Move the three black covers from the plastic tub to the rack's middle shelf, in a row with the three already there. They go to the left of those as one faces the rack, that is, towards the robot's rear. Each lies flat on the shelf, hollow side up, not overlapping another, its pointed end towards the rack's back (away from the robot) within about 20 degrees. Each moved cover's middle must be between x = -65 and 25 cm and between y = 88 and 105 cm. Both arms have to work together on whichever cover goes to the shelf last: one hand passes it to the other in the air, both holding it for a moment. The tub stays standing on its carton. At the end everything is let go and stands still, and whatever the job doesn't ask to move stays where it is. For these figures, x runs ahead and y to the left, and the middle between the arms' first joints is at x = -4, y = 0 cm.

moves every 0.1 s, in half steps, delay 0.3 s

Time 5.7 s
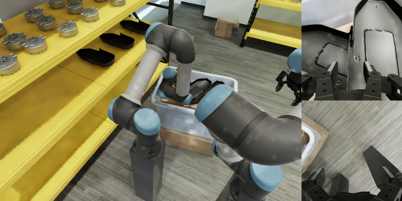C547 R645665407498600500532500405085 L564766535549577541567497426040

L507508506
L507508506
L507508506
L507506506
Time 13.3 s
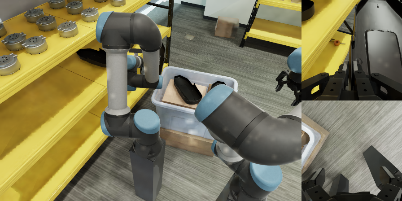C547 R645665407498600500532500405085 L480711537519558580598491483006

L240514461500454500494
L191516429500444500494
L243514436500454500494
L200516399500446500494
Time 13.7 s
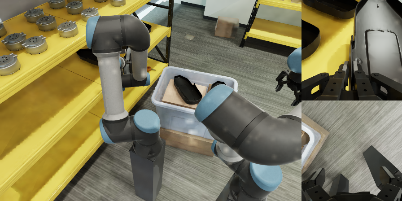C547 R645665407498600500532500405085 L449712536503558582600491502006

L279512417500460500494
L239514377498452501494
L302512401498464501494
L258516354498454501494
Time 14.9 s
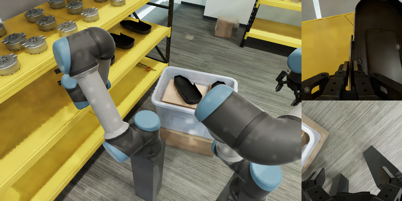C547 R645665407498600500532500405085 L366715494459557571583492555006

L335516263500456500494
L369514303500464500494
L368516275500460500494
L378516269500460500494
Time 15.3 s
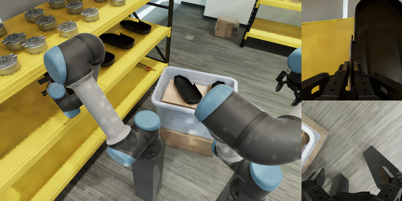C547 R645665407498600500532500405085 L347717473448557564574492567006

L409514317500470500494
L415514312500470500494
L431512323500472500494
L441512338499474498494
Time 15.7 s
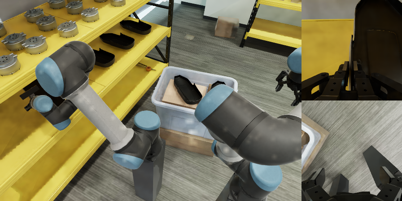C547 R645665407498600500532500405085 L331718446438557554561492578006

L456510371499480498494
L471508412499486498494
L483506448500492500494
L490506474
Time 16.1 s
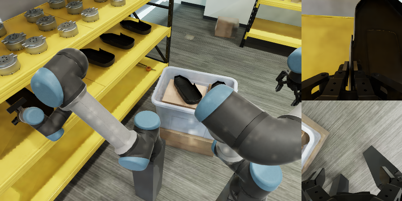C547 R645665407498600500532500405085 L323719426433557547552492585006

L496506489
L497504497
L497504499
hold
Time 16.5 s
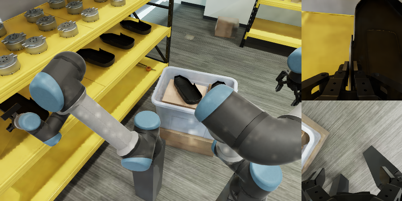C547 R645665407498600500532500405085 L321719420431557544549492587006

hold
hold
hold
hold
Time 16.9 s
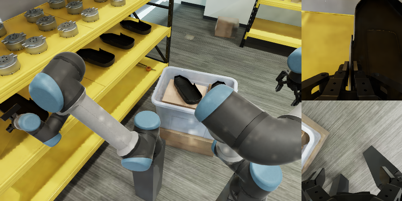C547 R645665407498600500532500405085 L321720419431557544549492587006

hold
L497510503494500491494
L491518506491500482494
L488526507487500477494
L489522509487500479494
L489522509487502479494
L489520509487502479494
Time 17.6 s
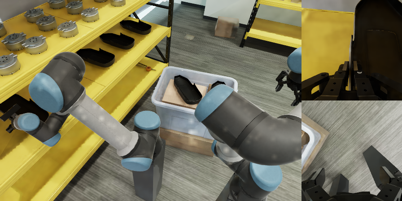C547 R645665407498600500532500405085 L320722419434561543549492587006

L489520509488502481494
L489518509488500481494
L489516509489500483494
L490512508492500486494
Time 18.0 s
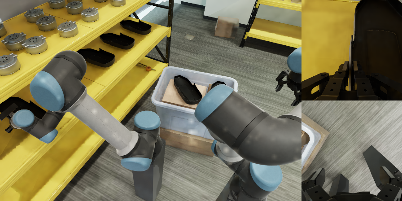C547 R645665407498600500532500405085 L319725420440569540548492587006

L494510507494500490494
L496510506495500493494
L498510505
L498510505
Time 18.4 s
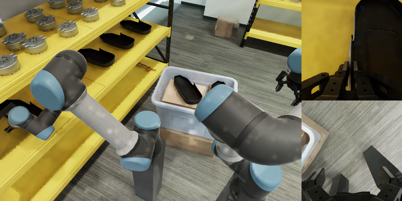C547 R645665407498600500532500405085 L318728421445575537548492588006

L500512504
L500512504
L500510504
L500510504
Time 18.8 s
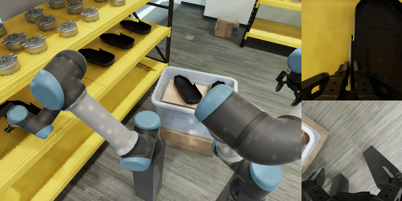C547 R645665407498600500532500405085 L317729421446576536547493588006

L501510504
L501512504
L501512504
L501512504
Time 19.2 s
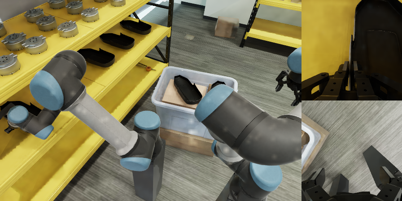C547 R645665407498600500532500405085 L317730421446576536547493588006

L503514503
L503514503
L503516503
L503516503
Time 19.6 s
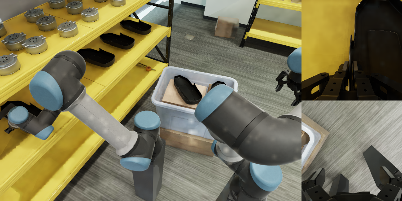C547 R645665407498600500532500405085 L317731421445576536548493588006

L503518503
L505516502
L505516502
L505514502
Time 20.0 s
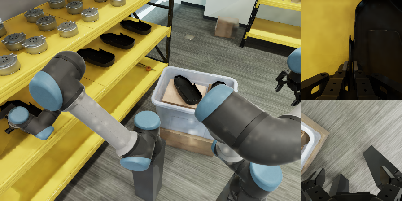C547 R645665407498600500532500405085 L317731421445575536548493588006

L505514502
L505514502
L507514501
L507514501
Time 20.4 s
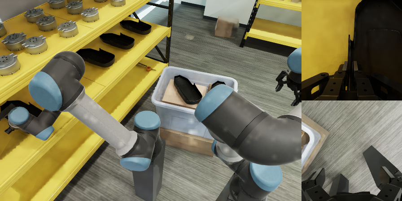C547 R645665407498600500532500405085 L317731421445575536548493588006

L507514501
L507514501
L507514501498500494532
L507514501498500494532
L507514501498500494532
L507514501499500496532
L505510502499502496519
L505508502
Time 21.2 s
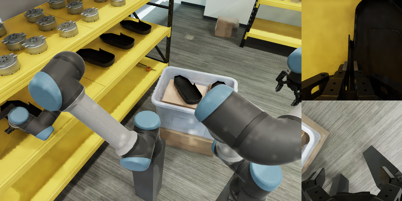C547 R645665407498600500532500405085 L317732421445576536548493588019

L503506503
hold
hold
hold
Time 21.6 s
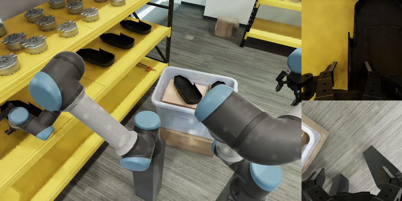C547 R645665407498600500532500405085 L317733421447577536548493588038

hold
hold
hold
L509480494501498504500
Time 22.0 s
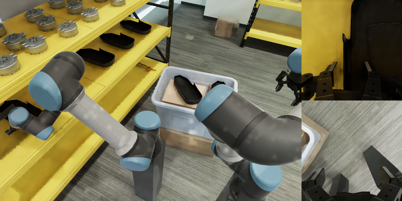C547 R645665407498600500532500405085 L318733421447577536548493587038

L517464489504498505500
L540432477507498512500
L557404466509500518500
L576388454515500526500
L590378446518500534500
L599376441519498537500
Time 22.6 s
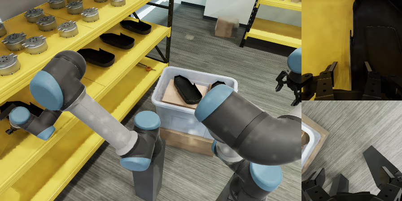C547 R645665407498600500532500405085 L320729420445575537548492587038

L604376436521498541500
L607376435524498542500
L609376434524498542500
L583404449517500532500
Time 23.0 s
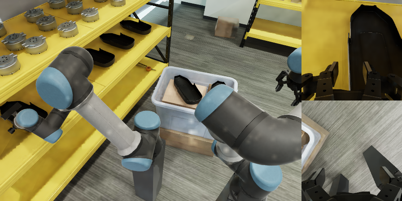C547 R645665407498600500532500405085 L331716414436564542549492587038

L559432463512500523500
L534458478508500514500
L518474486503498507500
L508484493
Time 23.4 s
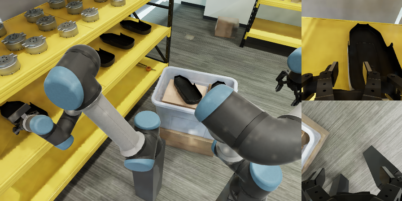C547 R645665407498600500532500405085 L342704408427550547550493586038

L504488494
L502492495
L501494497
hold
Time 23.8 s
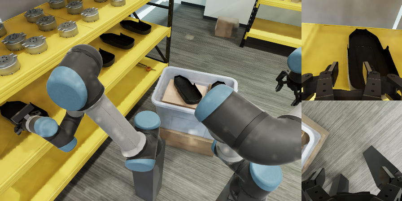C547 R645665407498600500532500405085 L345701407426548547550493586038

hold
hold
hold
hold
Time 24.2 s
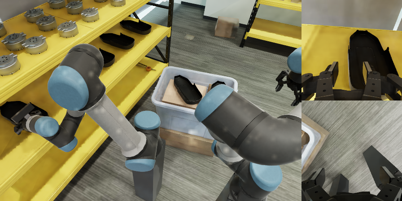C547 R645665407498600500532500405085 L345700406425547547550493586038

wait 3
L499502507
L498504522502504499500
L500508548501506497500
L504514578502510495500
L509518613501514493500
L517524648500518489500
L527530683501522487500
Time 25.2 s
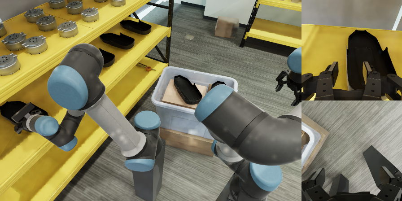C547 R645665407498600500532500405085 L345701410426548548551492586038

L541536714500526485500
L559540742500530483500
L552532693499524487500
L570534709498526486500
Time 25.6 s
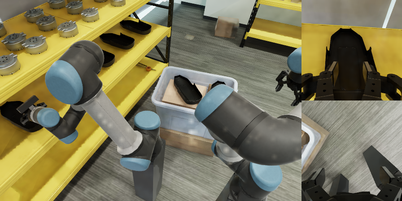C547 R645665407498600500532500405085 L347704428433550554557490581038

L590538729496528484500
L577532685497522488500
L605536712495528487500
L635542732494530485500
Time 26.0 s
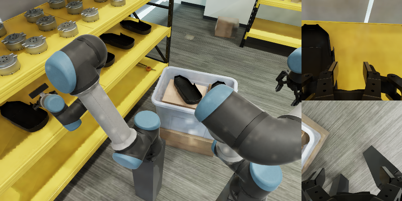C547 R645665407498600500532500405085 L354708454442555561565486575038

L615534689496526489500
L650540711493530488500
L685544727490534487500
L656536683494528490500
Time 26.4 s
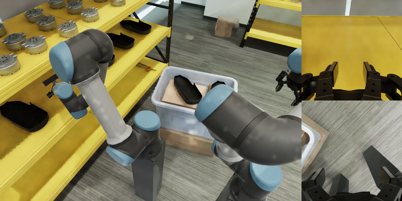C547 R645665407498600500532500405085 L367712480453559566573484567038

L695540699491532489500
L649530645493522492500
L695536663490528491500
L744540675488534492500
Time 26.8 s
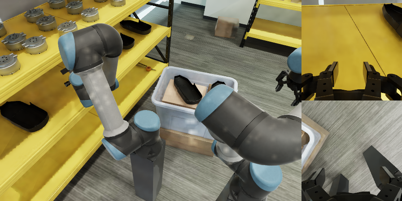C547 R645665407498600500532500405085 L386716504464563569580482558038

L706534641491528493500
L752538648489532494500
L689528605492524497500
L738534609490530497500
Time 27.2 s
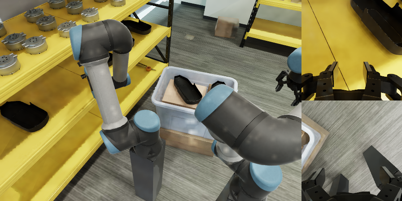C547 R645665407498600500532500405085 L410721524475567570585481548038

L785538607488534498500
L739532584491528499500
L782536578489532500500
L710526551493524499500
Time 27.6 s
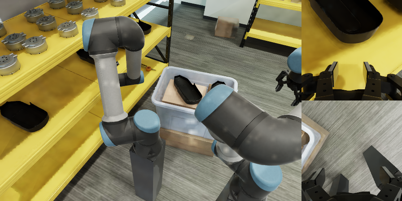C547 R645665407498600500532500405085 L437724538485570570590481539038

L755530544492530501500
L796534529492534501500
L745528519493528503500
L782530503493532503500
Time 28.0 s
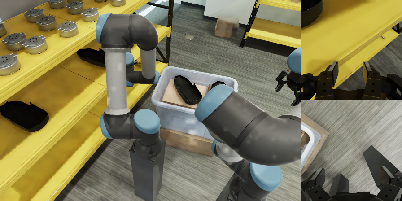C547 R645665407498600500532500405085 L467728547493573568594482528038

L708522496494524502500
L742524480495528504500
L771526460495532504500
L722522462495526504500
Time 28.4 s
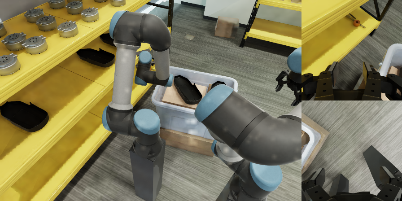C547 R645665407498600500532500405085 L500731549501575566597484516038

L749524443496530506500
L758524424498532505500
L704520435498524505500
L717520417500528506500
